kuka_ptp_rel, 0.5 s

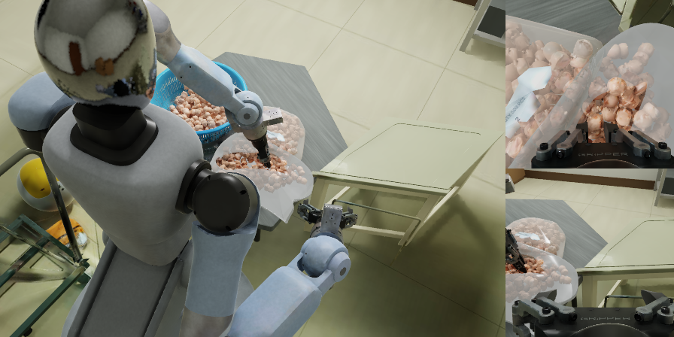R joints -113 77 72 135 18 -31 -38, 296 -339 213, 79 20 -59, 25 -97 1, 103. L joints -27 -85 98 -80 -118 33 -20, 458 -94 29, 14 -20 -97, -81 -58 0, 21. Camera -345 -422 1263, 51 24 -82, 45 -89 1

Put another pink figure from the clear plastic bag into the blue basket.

L: PTP_REL {A1 -5.90, A2 3.53, A3 -2.43, A4 -6.47, A5 -4.80, A6 2.02, A7 -3.48}
L: GRIP(5.5)
